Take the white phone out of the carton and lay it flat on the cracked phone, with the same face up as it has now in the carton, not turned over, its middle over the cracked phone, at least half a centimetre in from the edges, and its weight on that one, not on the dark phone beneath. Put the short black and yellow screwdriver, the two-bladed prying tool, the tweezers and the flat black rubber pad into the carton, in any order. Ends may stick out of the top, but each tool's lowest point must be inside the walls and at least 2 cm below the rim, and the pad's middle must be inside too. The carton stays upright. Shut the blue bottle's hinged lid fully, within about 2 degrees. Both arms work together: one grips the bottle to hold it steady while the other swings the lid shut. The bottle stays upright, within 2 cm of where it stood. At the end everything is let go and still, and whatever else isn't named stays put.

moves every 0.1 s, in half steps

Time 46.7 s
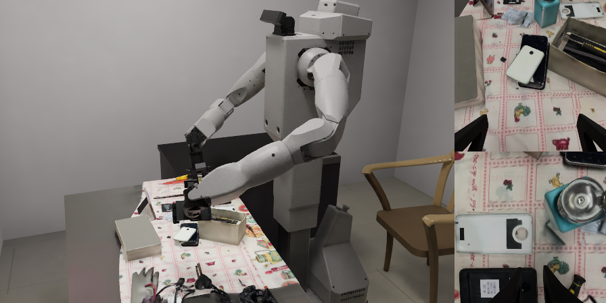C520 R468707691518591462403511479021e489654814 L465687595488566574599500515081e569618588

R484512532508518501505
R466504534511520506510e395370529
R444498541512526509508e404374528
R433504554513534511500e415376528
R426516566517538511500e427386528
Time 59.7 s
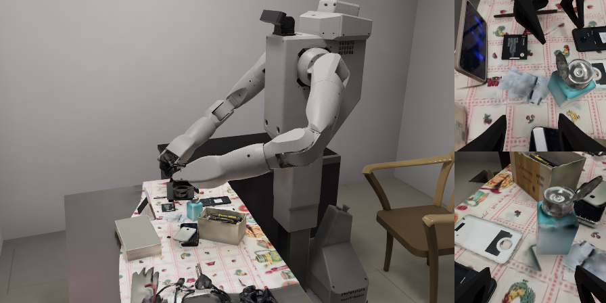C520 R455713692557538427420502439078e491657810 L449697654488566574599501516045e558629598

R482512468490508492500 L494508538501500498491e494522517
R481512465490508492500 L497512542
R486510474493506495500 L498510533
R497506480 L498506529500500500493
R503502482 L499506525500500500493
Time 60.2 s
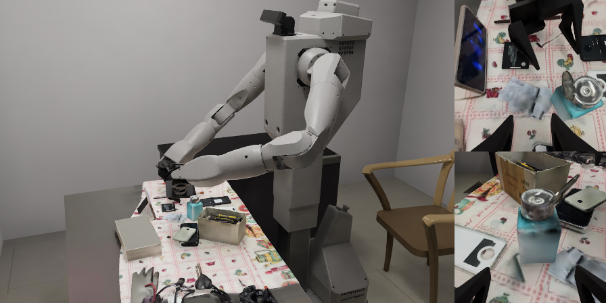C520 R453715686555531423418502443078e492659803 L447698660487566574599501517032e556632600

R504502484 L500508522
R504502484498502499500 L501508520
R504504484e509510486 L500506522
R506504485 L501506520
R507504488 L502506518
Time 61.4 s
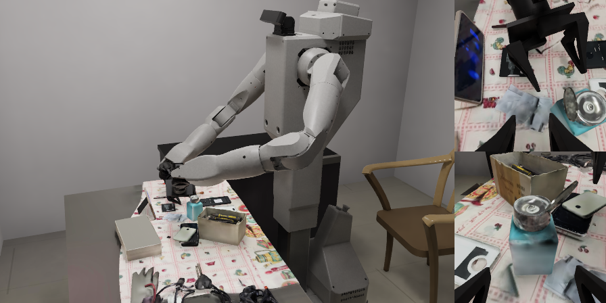C520 R454716682554530422418501443078e493661800 L446699664487566574599501517030e555633602

hold
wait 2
R509506486498498499500 L500500500500500500491
R519512471 L500500500500500500491
R519510473 L500500500500500500495
R519504471 L500500500500500500490
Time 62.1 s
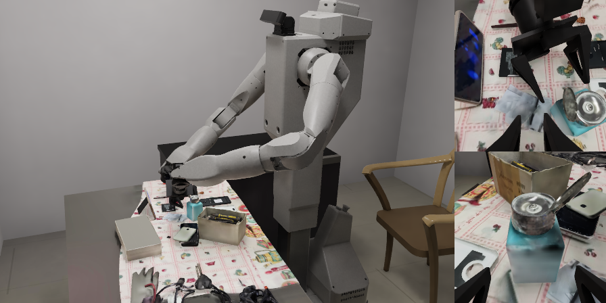C520 R457719678555530422418502443078e494662797 L446699665487566574599501517018e555633602

R514504475 L500500500500500500490
R514506475500498500500
R514506480
R507502486
R504498489 L500500500500500500491
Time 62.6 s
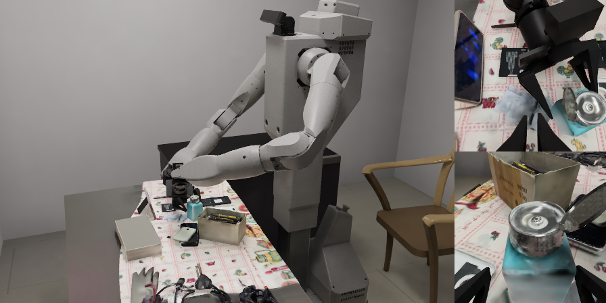C520 R460720674556530423419502442078e494663794 L446699665487566574599501517005e555633602

R504502489 L500500500500500500491
R504502489
R506502485
R507500488
R503500491498498499495
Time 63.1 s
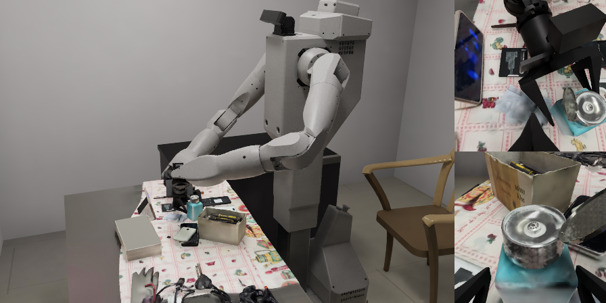C520 R461721672556530422418502442077e495664792 L446699665487566574599501517000e555633602

R500498494498498499495
R500498496500500500464
R501496498499500502467
R500498500499498502482
R499496497500498500489
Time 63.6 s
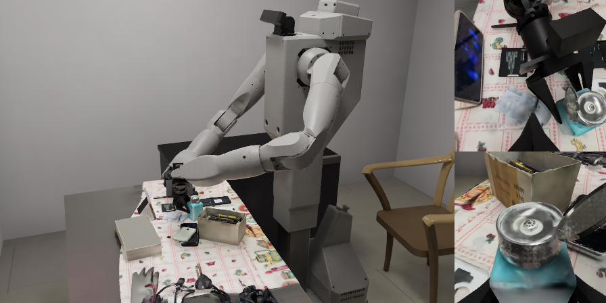C520 R462721671556530423419502442052e495664791 L446699665487566574599500517000e556633602

R499496497500500500490
R500498500498500499490
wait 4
L513504518500498500500
L525508535500494500500
L542504537
L546498526
L540492507
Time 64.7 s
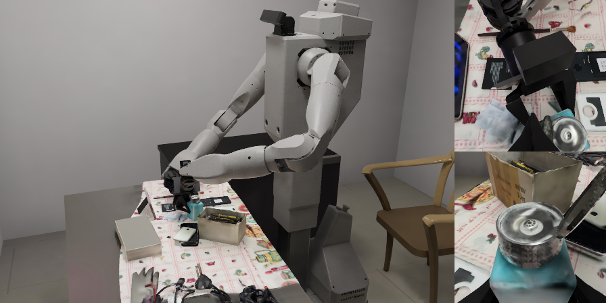C520 R462721671556529423419502442052e495664791 L454699673486566574598500518000e560634600

L535490498
L534494500
L535500504
L528510504
L523518502
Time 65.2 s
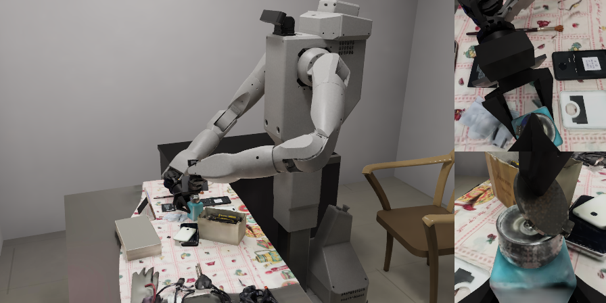C520 R462721671556529423419502442052e495664791 L461699674486566574598500519000e566634597

L513514499e516512502
L509514499e511512504
L506516502
L502514501
L499508497
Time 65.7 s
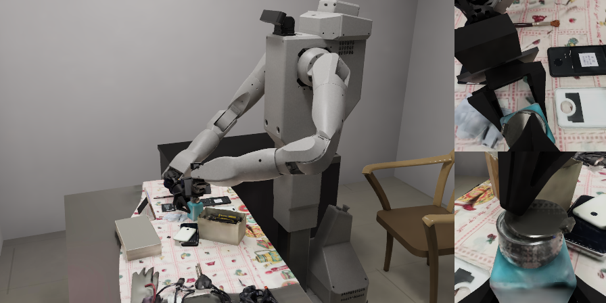C520 R462721671556529423419502442052e495664791 L463703674486566574598500519000e568635598

L496510494
L498514495
L498520495
L500518496
L500516494
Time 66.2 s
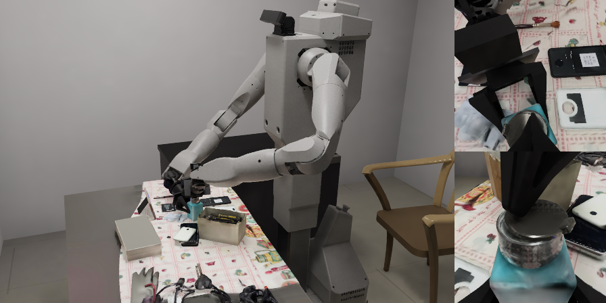C520 R462721671556529422419502442052e495664791 L463703674486565575598501518000e568636598

L500516494
L500516494
L500516494
L500516494
L500516494
L500516494
R500500500502500501520 L500494487
R500500500502500501520 L502470484
R491488512500500500522 L505454463
R483478523500500500510 L510446444
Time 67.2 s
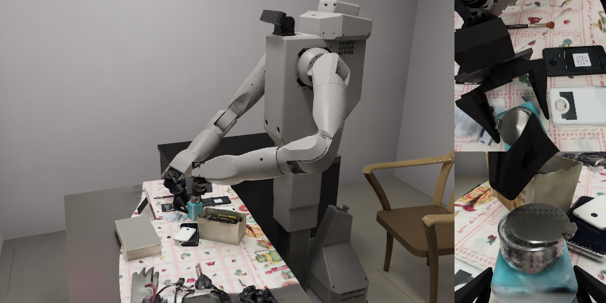C520 R462720671557529423419502441075e495664792 L465699672488566574598499517000e570634596

R482478525500500500505 L500452442
R472478534 L498466454
R475474533 L502476471
R478474530 L504480484
R480478525 L502482488
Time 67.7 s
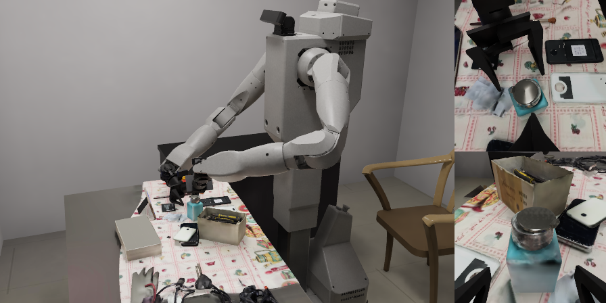C520 R457715678556529423419502442077e493662798 L466693662486567573598499519000e574629592

R487484519 L498486489
R490488515 L498488493
R491490512 L498492495
R489488511 L497494497
R489488513 L498494499
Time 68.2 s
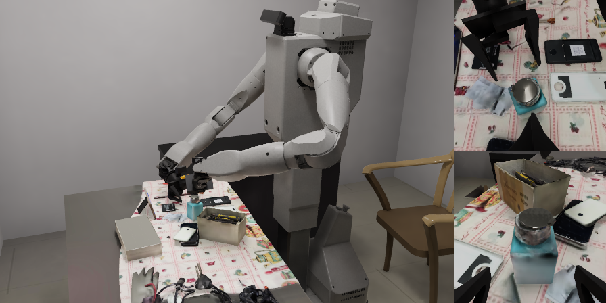C520 R455712681556529423419502442077e492660800 L466692662486567573598499519000e574628592

R489488513 L498494499
R489488513 L496494499
R492492510 L498494499
R494494504 L498496499
R497498501
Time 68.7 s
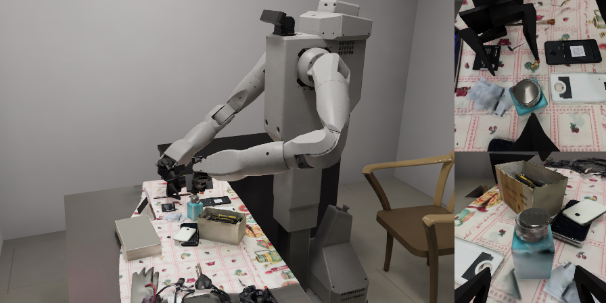C520 R454711683556529423419502442077e492660802 L466692662486567573598500519000e574628592

hold
hold
hold
hold
hold
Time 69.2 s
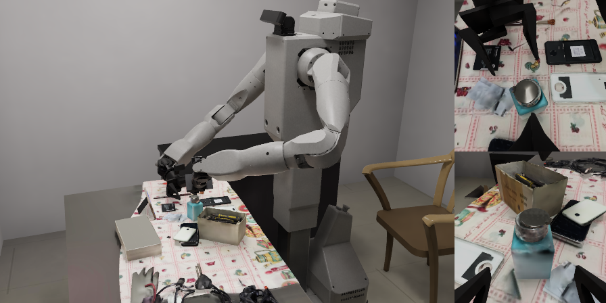C520 R453711683556529423419502442077e492660802 L466692662486567573598500519000e574628592

hold
hold
hold
hold
hold
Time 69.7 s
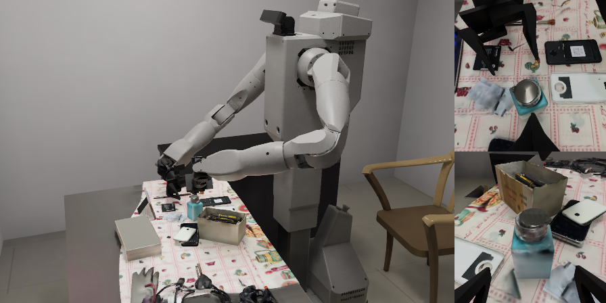C520 R453711683556529423419502442077e491660802 L466692662486567573598500519000e574628592

done
